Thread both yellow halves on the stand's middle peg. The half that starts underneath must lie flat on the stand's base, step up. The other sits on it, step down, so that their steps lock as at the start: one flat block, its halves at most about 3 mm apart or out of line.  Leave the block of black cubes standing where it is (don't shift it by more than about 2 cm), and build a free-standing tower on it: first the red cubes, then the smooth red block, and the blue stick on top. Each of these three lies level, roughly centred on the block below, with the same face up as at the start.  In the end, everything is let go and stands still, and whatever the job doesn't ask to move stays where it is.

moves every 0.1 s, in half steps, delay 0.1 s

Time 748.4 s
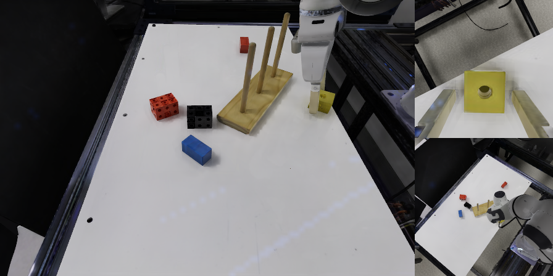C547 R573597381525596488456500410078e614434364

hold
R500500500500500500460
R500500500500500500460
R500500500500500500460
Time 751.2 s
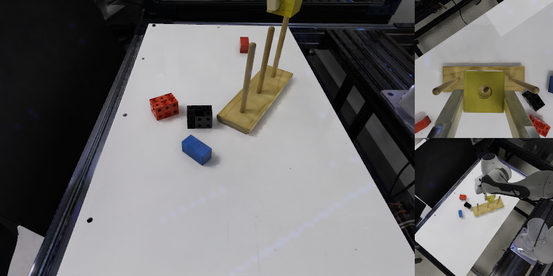C547 R537544387523596484445499416050e633433389

R476522499
R482508494
R483500490495500504490
R485498486494500505490
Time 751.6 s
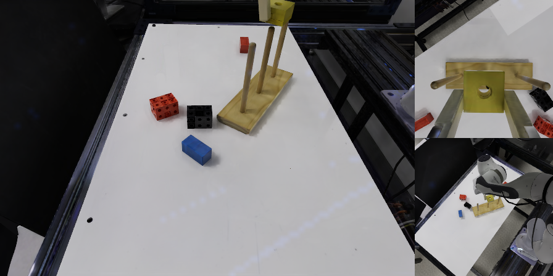C547 R535548389525596488446504416050e626432382

R486498485494500505490
R490500487495500504490
R493500490
R498500493
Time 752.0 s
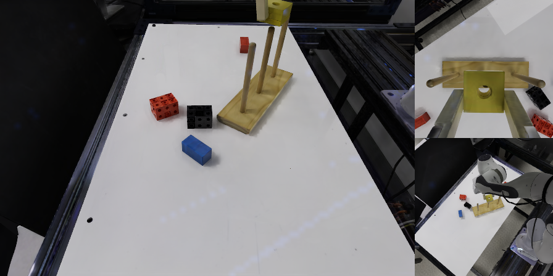C547 R533547388524596486446501416050e626432382

hold
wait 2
R498508499499500502490
R498514496499502504490
R498514496
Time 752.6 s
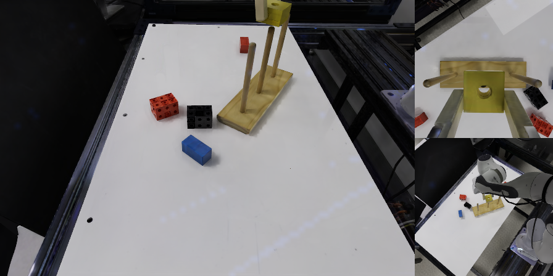C547 R533547387523596485446500416050e626432382

R502520497
R506524495
R507524498
R510526500
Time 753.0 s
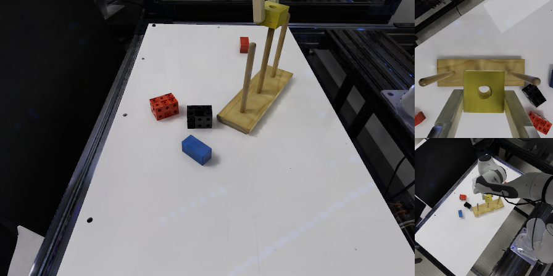C547 R532549387521597485445499416050e625432382

R513526502502498497490
R512522504
R509518502
R506514502
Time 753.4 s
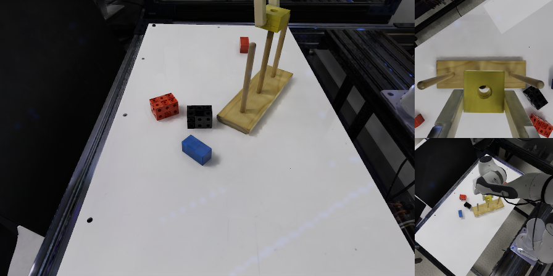C547 R533550387522596484445499416050e625432382

R504514501
R504512501
R504512501
R503508502
